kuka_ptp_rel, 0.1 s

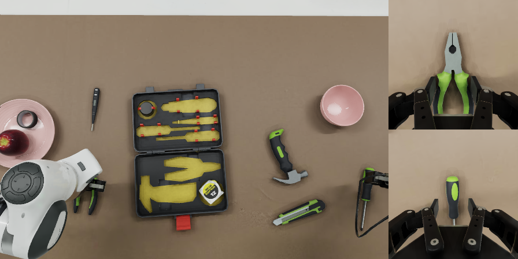R joints -3 -11 -12 -146 -4 135 3, 423 -512 61, 0 0 -100, -25 -97 0, 54. L joints -6 -5 -14 -146 -2 141 -6, 428 285 17, -1 1 -100, -16 -99 0, 55. Camera 439 7 869, 16 -2 -99, -1 -100 2

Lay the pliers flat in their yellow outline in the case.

R: GRIP(53.6)
L: PTP_REL {A1 -0.41, A2 -1.23, A3 -0.30, A4 1.41, A5 -0.41, A6 -2.59, A7 1.18}
L: GRIP(14.0)
